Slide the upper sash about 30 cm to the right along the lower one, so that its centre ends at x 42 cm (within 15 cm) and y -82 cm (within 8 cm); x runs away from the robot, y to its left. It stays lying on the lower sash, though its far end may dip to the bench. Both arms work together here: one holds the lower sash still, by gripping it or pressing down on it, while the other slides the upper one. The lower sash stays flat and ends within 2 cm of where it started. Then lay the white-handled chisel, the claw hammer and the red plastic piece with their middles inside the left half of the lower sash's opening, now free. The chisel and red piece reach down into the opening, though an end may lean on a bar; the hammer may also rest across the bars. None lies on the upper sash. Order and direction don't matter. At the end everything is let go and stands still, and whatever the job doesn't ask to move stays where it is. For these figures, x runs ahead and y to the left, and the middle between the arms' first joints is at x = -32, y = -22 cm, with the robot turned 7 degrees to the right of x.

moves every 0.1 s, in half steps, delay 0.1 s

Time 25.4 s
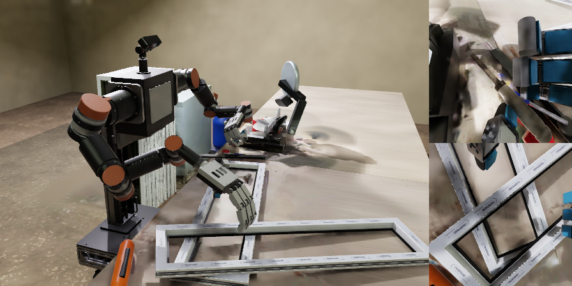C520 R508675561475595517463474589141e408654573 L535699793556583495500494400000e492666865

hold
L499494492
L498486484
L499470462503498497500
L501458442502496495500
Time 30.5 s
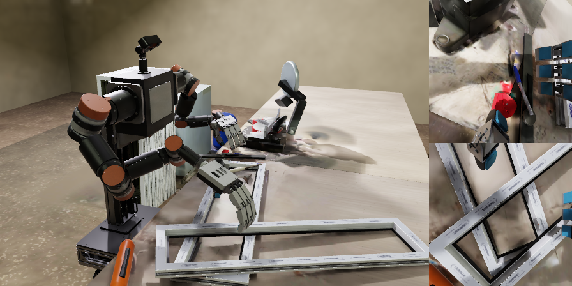C520 R508675561475595517463474589141e408654573 L518700796526597501571482432078e442683862

L486506539496494508500
L493502517
L499502504e496504489
Le500504487
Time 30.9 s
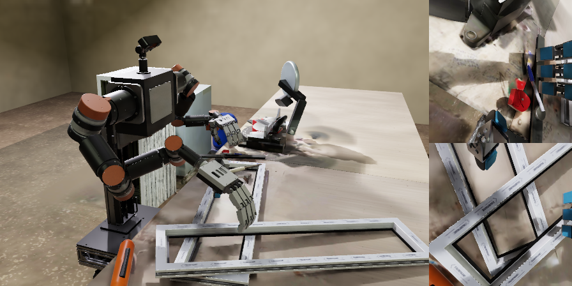C520 R508675561475595517463474589141e408654573 L515702803521598500574483435082e436682864

hold
hold
hold
L498514501
L498526501
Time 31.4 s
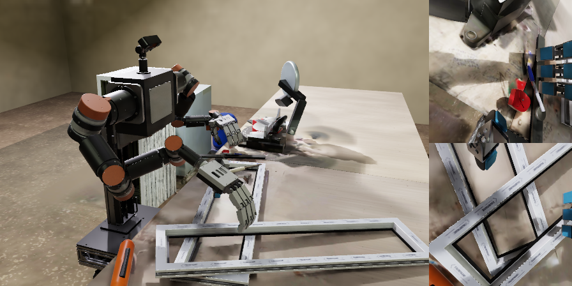C520 R508675561475595517463474589141e408654573 L516702803522598500574483435082e436682862

L498532501
L498534501
L497526499
L499516498e500506481
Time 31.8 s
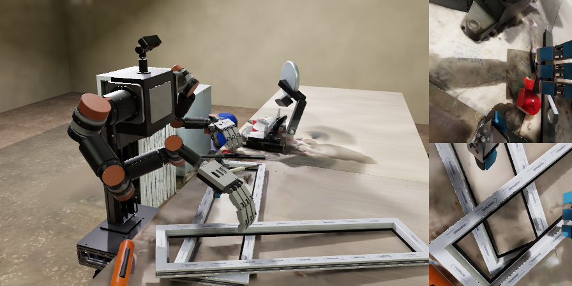C520 R508675561475595517463474589141e408654573 L515709804522598500575483435082e435683860

L501508496501500502487e501508478
L501502491500498500487
L500502489500500500487
L498504488500500500491
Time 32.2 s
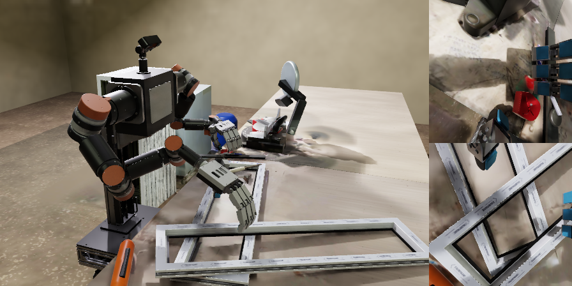C520 R508675561475595517463474589141e408654573 L515710802521598500575484436065e435684857

L502504487500500500486
L503506484500500500491
L502504489500500500492
L498502494
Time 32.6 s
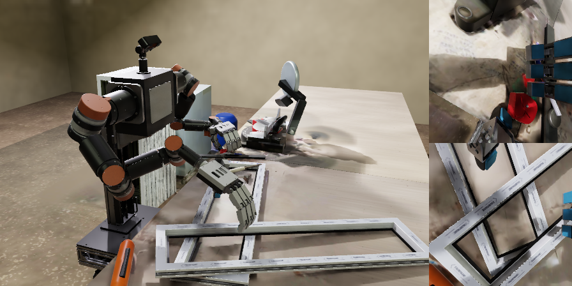C520 R508675561475595517463474589141e408654573 L516711799521598500575484436043e435684855

L497502499500500500478e500504487
L500502500500500500483e500504487
L502500499500500500505
hold
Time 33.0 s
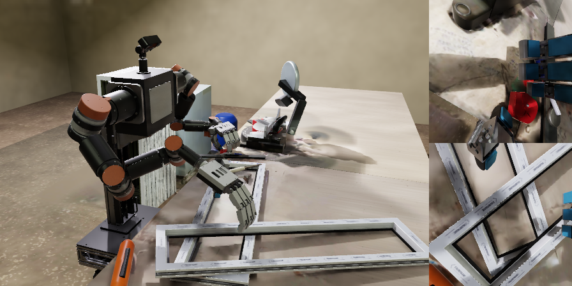C520 R508675561475595517463474589141e408654573 L515712799521598500575484436023e435685854

L500500500500500500505
hold
hold
hold
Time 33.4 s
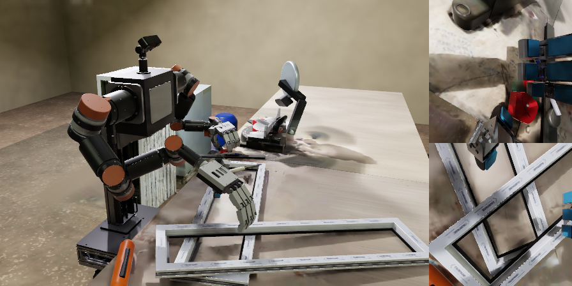C520 R508675561475595517463474589141e408654573 L516712799521598500575484436023e436685854

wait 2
L500498500
L500490500
L500482500
L500468500
L502458499
L504464499e509504490
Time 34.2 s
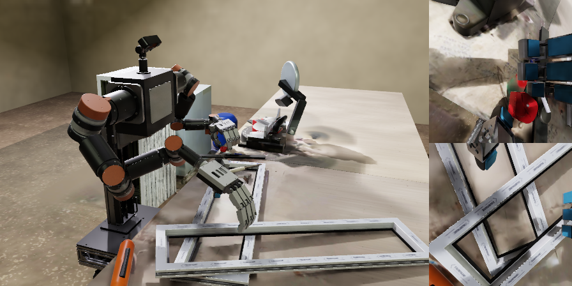C520 R508675561475595517463474589141e408654573 L516705799521598500575484436023e436685854

L503472497e510506486
L504484499
hold
hold
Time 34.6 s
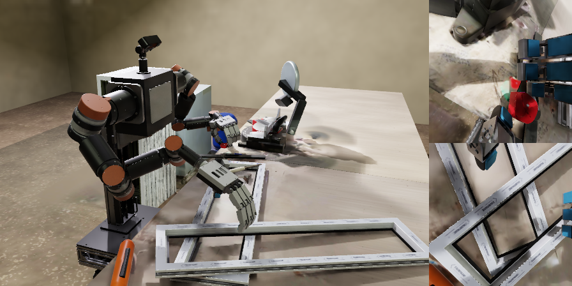C520 R508675561475595517463474589141e408654573 L516701799521598500575484436023e438685853

hold
L501498491
L504498482500502500500
L508494457500506500500
L512492438500508500500
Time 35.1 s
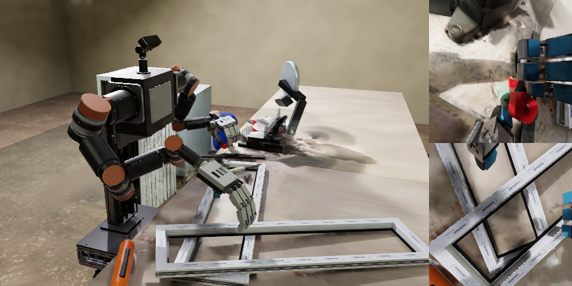C520 R508675561475595517463474589141e408654573 L517701794521598500574484434023e441686850

L516488415499512498500
L520484395499514498500e557510435
L522482384500514500500e560508423
L522480379498514501500
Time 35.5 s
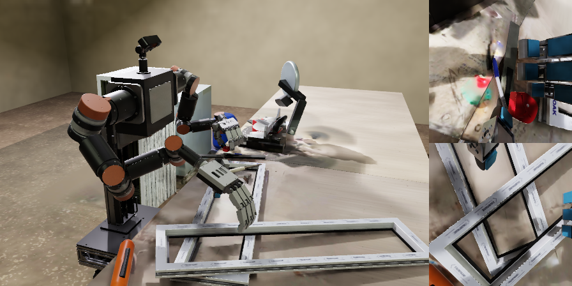C520 R508675561475595517463474589141e408654573 L521699773520598499567485427023e450687840

L518482379499512498500
L514484378499510498500
L507486376500506500500
L502488376
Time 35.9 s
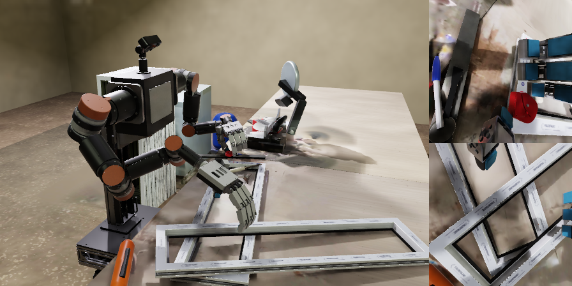C520 R508675561475595517463474589141e408654573 L524696747521598498562485423023e459686824

L496488376502500499500
L493488375504498501500
L491490376503496501500
L489490376502496499500e509474443
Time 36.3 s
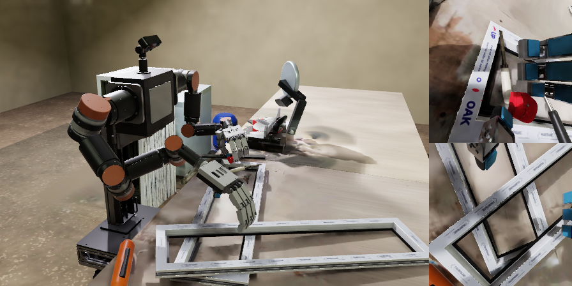C520 R508675561475595517463474589141e408654573 L523695724520598501564487424023e460682809

L489490376502496499500e518472451
L490492378504498499500
L490492378503496501500
L491488380503496501500
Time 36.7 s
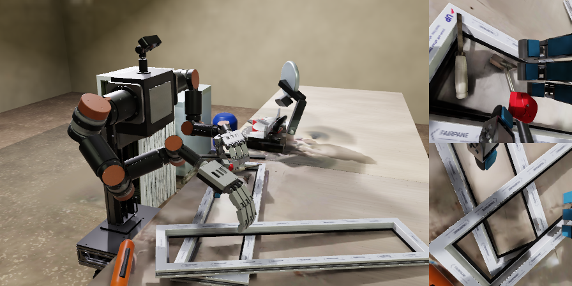C520 R508675561475595517463474589141e408654573 L522694694520598504567489426023e464673795

L489500398e543460465
L494512417502498499500e556466484
L496536446
L497552467
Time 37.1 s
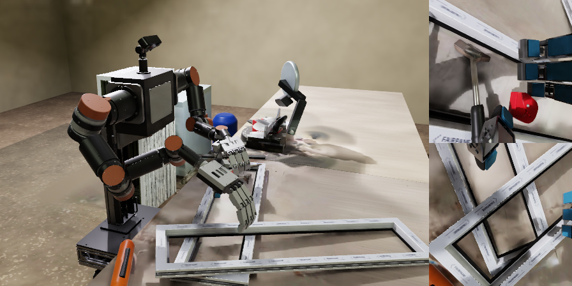C520 R508675561475595517463474589141e408654573 L521698676521598506568490427023e471665787

L495556481
L495554487
L497538492
L499530496
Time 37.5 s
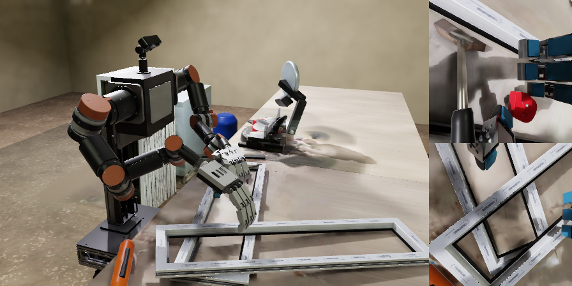C520 R508675561475595517463474589141e408654573 L520708673520598506568490428023e476661786

L499518498
L497510499
L499504498502500499538
L499500498500500500538
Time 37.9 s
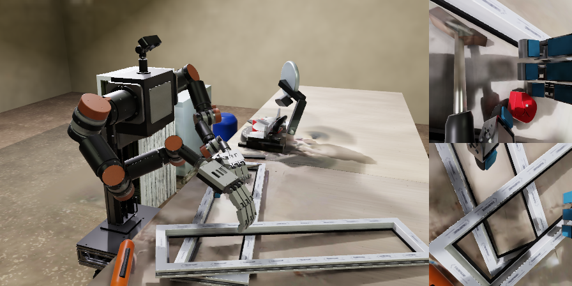C520 R508675561475595517463474589141e408654573 L520711673520598506568491427039e479659786

L499500498500500500515
hold
hold
hold
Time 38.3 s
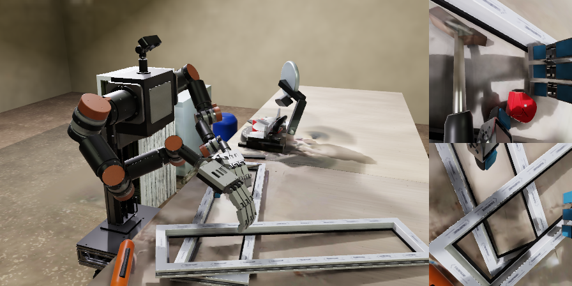C520 R508675561475595517463474589141e408654573 L520711673520598506568491427053e480658786

hold
hold
hold
hold
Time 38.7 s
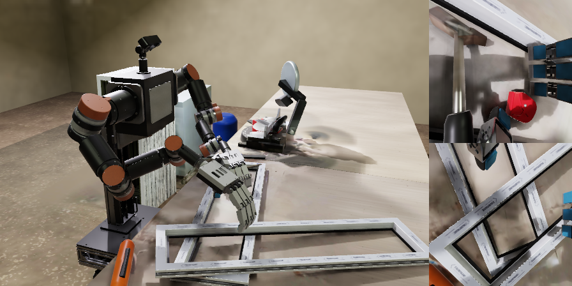C520 R508675561475595517463474589141e408654573 L520711673520598506568491427053e480658786

hold
L500486500
L499474503
L499448504
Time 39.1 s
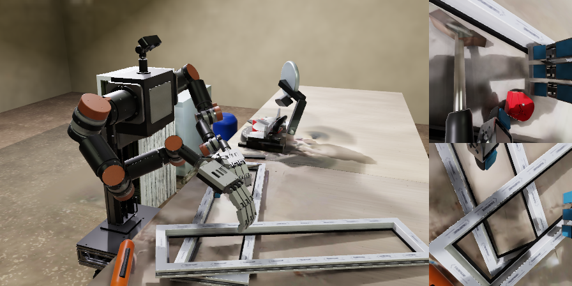C520 R508675561475595517463474589141e408654573 L520708673519598506568491428053e483658788

L498428507
L505426526502504495500
L511436543504506492500
L521458577506510487505
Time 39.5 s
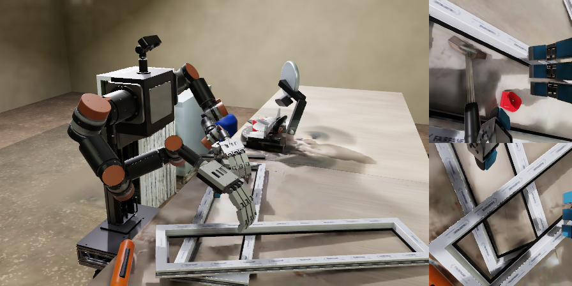C520 R508675561475595517463474589141e408654573 L520695677520598507567491427054e492657797

L527478605510514486505
L534490617512516485507e594436615
L535490621512516485506
L540490624513516483507
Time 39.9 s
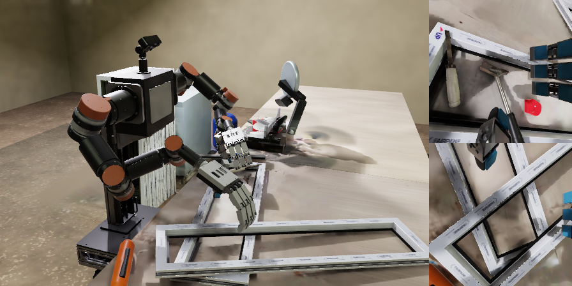C520 R508675561475595517463474589141e408654573 L526689702531594511557491418061e511646821

L535488621512516485505
L533488622512516485507
L533488622512516485506
L535488621512514485507
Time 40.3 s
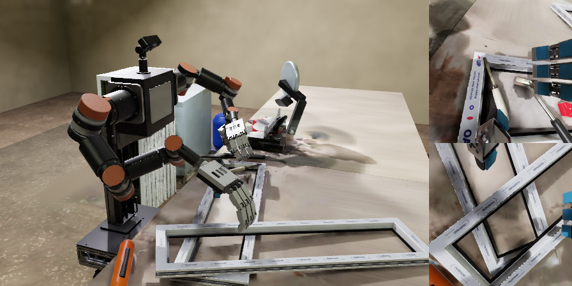C520 R508675561475595517463474589141e408654573 L532687728543589514545493411068e518635844

L533488620510514488505e486476596
L530490606509512490505e479492582
L531494593509510488500
L518494562505508492500
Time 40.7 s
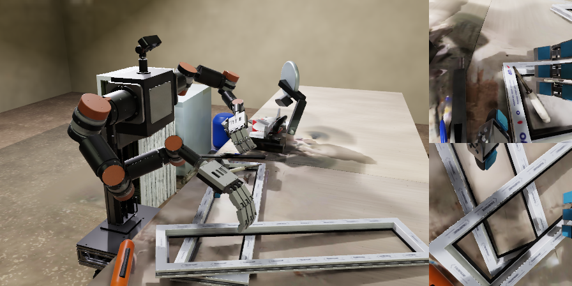C520 R508675561475595517463474589141e408654573 L538685751552584515535496406073e516629860

L511496536505504496500
L504498518
L502500506e495510504
Le496512501
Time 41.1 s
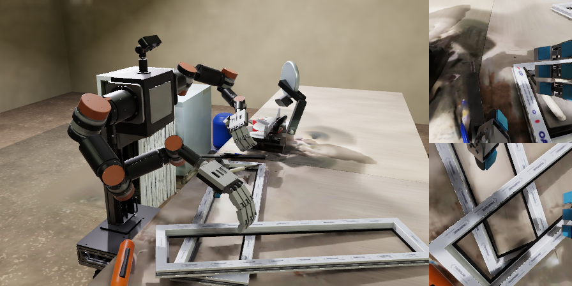C520 R508675561475595517463474589141e408654573 L540684756553583516533497406074e515627865

hold
hold
hold
hold
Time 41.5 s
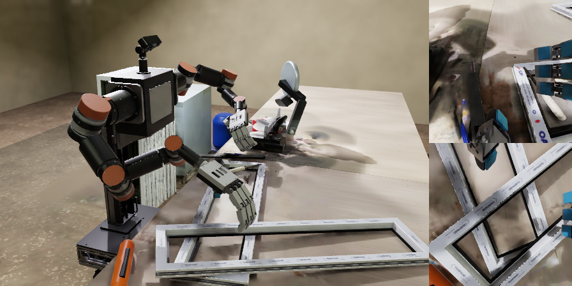C520 R508675561475595517463474589141e408654573 L540684756553583516533497406074e514628865

hold
hold
hold
hold
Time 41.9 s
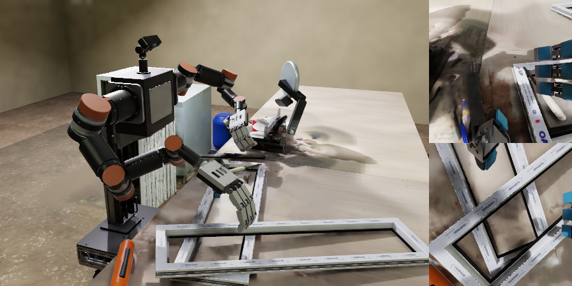C520 R508675561475595517463474589141e408654573 L540684756553583516533497406074e514628865

hold
hold
hold
hold
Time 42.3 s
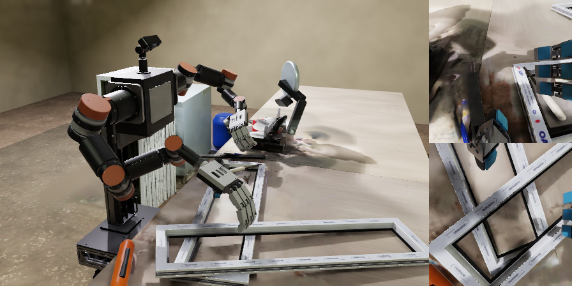C520 R508675561475595517463474589141e408654573 L540684756553583516533497406074e514628865

hold
hold
hold
hold
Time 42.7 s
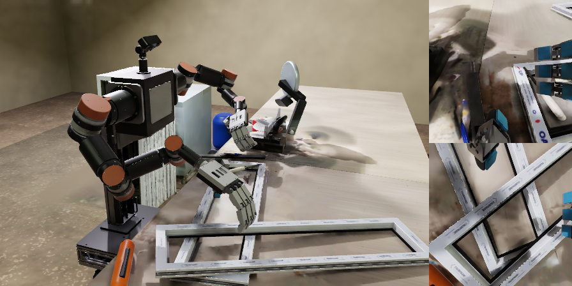C520 R508675561475595517463474589141e408654573 L540684756553583516533497406074e514628865

done
